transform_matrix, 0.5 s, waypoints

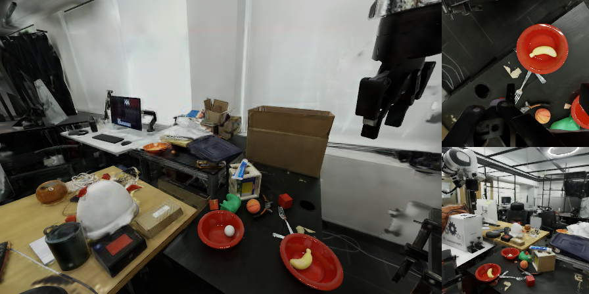R 347 114 490, -3 -21 -98, 32 92 -21, 66. Camera 331 521 563, 69 -63 -36, -67 -74 1
matrix: -0.948 0.317 -0.033 0.347 0.316 0.925 -0.212 0.114 -0.037 -0.211 -0.977 0.490; gripper: 0.066

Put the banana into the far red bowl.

matrix: -0.553 0.829 -0.088 0.376 0.833 0.547 -0.079 0.099 -0.018 -0.117 -0.993 0.316; gripper: 0.050
